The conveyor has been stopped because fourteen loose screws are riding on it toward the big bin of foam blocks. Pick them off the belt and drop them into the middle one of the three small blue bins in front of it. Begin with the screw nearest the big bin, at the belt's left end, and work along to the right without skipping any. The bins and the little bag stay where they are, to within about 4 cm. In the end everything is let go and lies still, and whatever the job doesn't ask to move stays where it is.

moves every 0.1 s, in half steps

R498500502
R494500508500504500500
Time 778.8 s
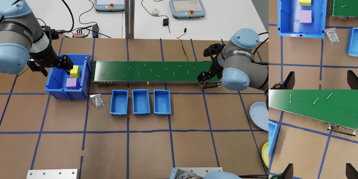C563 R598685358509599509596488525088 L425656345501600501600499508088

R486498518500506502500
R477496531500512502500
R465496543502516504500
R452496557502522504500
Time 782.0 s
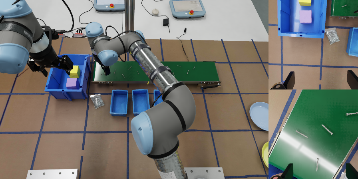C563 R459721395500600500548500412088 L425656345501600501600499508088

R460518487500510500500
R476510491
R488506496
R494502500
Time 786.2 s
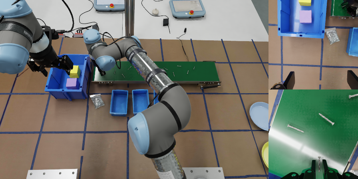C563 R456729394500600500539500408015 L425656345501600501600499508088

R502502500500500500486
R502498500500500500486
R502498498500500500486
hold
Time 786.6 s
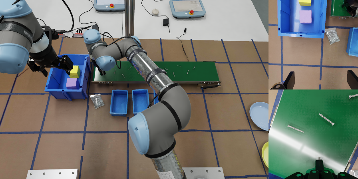C563 R456729394500600500539500408002 L425656345501600501600499508088

R510454492
R518404486
R518404486
R514418490
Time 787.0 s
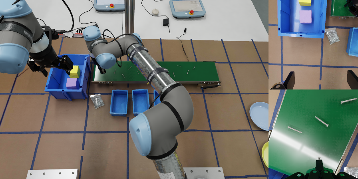C563 R458723393500600499539499408001 L425656345501600501600499508088

R508446494
R504468498
R502480500
R500488500
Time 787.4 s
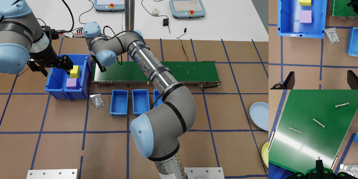C563 R458718392500600499539499408001 L425656345501600501600499508088

R500492500
R500496500
hold
hold
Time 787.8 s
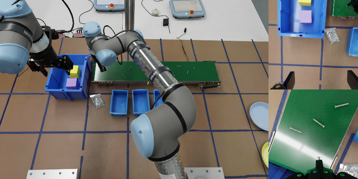C563 R458718392500600500539500408001 L425656345501600501600499508088

R504500500500498500499
R518502496500494500499
R542504493500486500499
R568508484500480500499
R599514473500472500499
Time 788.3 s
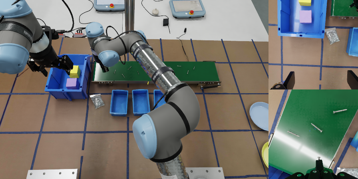C563 R463718391500600499544499410001 L425656345501600501600499508088

R625520457500464500499
R646526440500458500499
R662532420500454500499
R673538401500452500499
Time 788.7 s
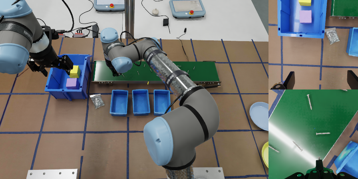C563 R477720386500600499556499417001 L425656345501600501600499508088

R677544383500450500499
R674550369500450500499
R666552360502452500499
R650552358502456500499
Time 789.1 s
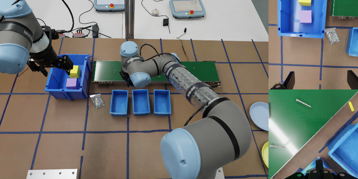C563 R500726370500600499573499432001 L425656345501600501600499508088

R630548367502462500499
R605542385500468500499
R576532412500476500499
R548522441500484500499
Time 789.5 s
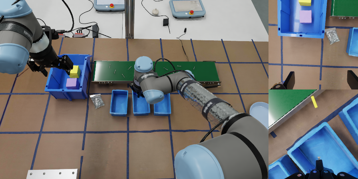C563 R514731356501600500582499443001 L425656345501600501600499508088

R527512467500492500499
R512506482
R506504492
R502502496
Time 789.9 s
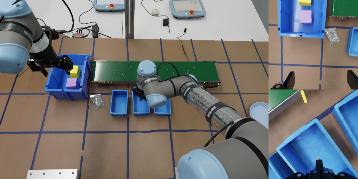C563 R516732353501600500583499445001 L425656345501600501600499508088

hold
hold
R500512502
R498524504
R496536506
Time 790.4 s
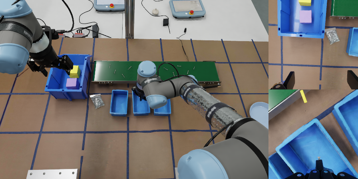C563 R516732353500600500583500445001 L425656345501600501600499508088

R496546508
R496546508
R496540506500500500519
R496532502500500500519
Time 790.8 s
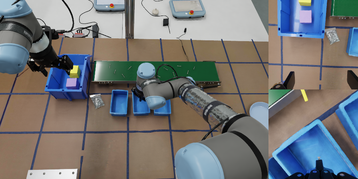C563 R516738354500600500583500445001 L425656345501600501600499508088

R498480500500500500519
R498430500500498500519
R479390519500498500507
R461360543
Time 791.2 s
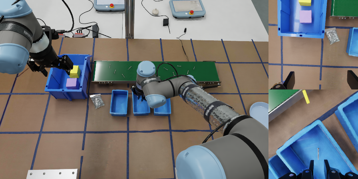C563 R515732355500600500584500445020 L425656345501600501600499508088

R463386541
R469420531
R482452518
R490476510
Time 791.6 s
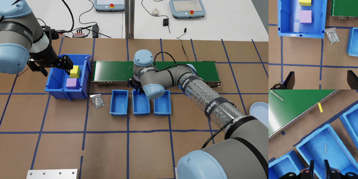C563 R512721359500600500584500446020 L425656345501600501600499508088

R494488504
R496494502
R498496502
hold
R496498508
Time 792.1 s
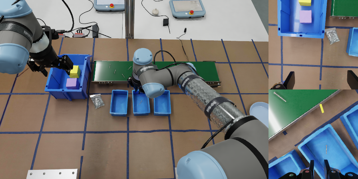C563 R511720359500600500584500446020 L425656345501600501600499508088

R483496526500496500500
R467494551498488500500
R446494583498480500500
R425492612498472500500
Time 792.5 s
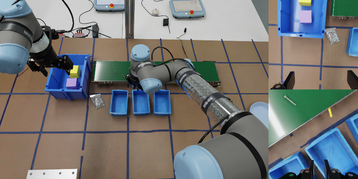C563 R508719365500600500586500449020 L425656345501600501600499508088

R406494636500464500500
R390498653500458500500
R376506661500454500500
R368516659500452500500
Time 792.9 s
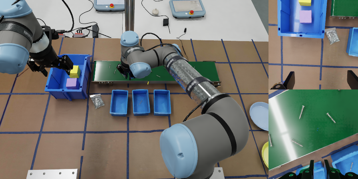C563 R497718380500600500592500461020 L425656345501600501600499508088

R364526650498450500500
R366536636498450500500
R373542621498452500500
R383546601500456500500
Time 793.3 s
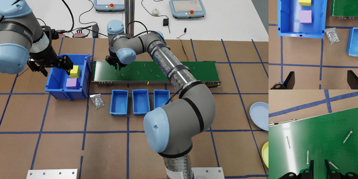C563 R479721400500600500599500483020 L425656345501600501600499508088

R400546579500460500500
R418542560500468500500
R441534540500476500500
R461524525500484500500
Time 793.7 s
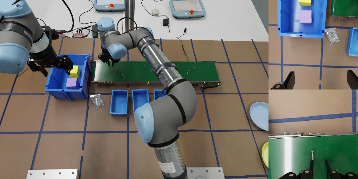C563 R469725408500600500600500497020 L425656345501600501600499508088

R478518513500490500500
R488512506
R494508502
R496508500
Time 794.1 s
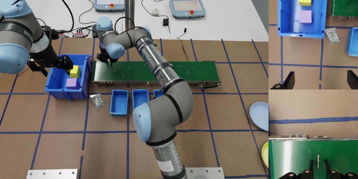C563 R467726409500600501600500500020 L425656345501600501600499508088

R498506500
R498506498
R500504498
R500504498
R500504498
R500504500
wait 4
R500504500498502500493
R500506500498502500493
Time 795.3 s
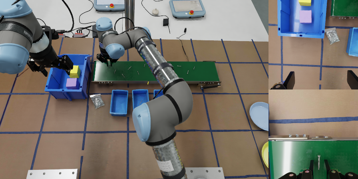C563 R467727409500600500600500501020 L425656345501600501600499508088

R500508500498502500493
R502508500
R502508500
R502508500
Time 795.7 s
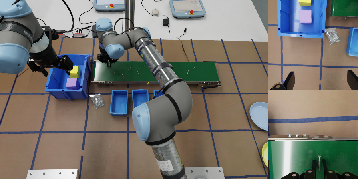C563 R467728409500600499600500500013 L425656345501600501600499508088

R502508500
R502510500
R502510502500502500500
R502510502
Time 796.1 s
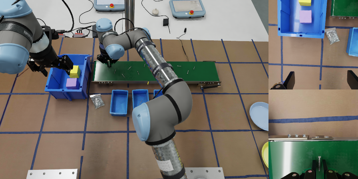C563 R467729409500600499600500500013 L425656345501600501600499508088

R502508502
R502506500
R502504500
R502504500
